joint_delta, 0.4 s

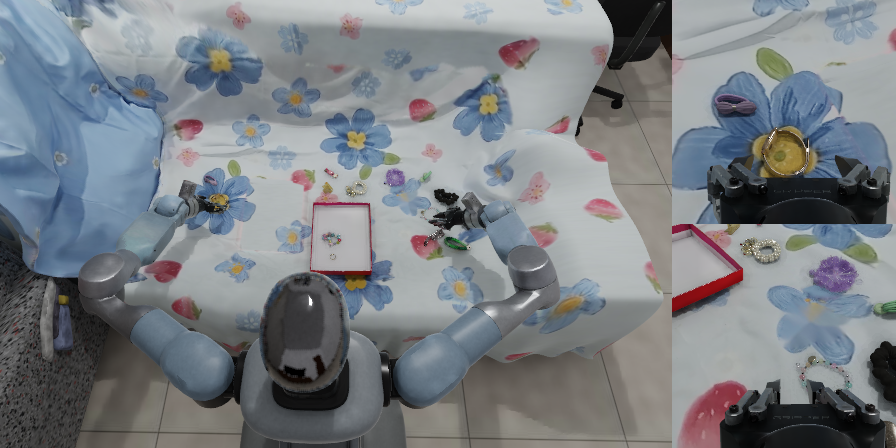R joints 32 37 -103 55 77 1 -43, 623 -388 56, 40 48 -78, 77 -64 0, 29. L joints -24 -34 81 -63 -84 22 12, 684 413 59, 60 -18 -78, -36 -93 -6, 89. Camera -137 -48 1365, 49 1 -87, 1 -100 0

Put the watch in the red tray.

R500500500500500500500502 L540443500592492470522497
